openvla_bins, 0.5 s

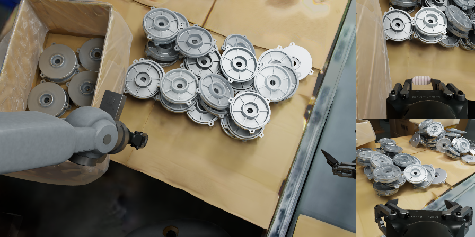R 412 56 996, -40 -54 74, 88 -46 13, 102. L -104 46 994, 20 6 98, 94 28 -21, 43. Camera 1140, 0 -28 -96

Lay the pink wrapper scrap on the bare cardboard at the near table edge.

128 128 128 128 128 128 255 171 163 212 118 99 136 95
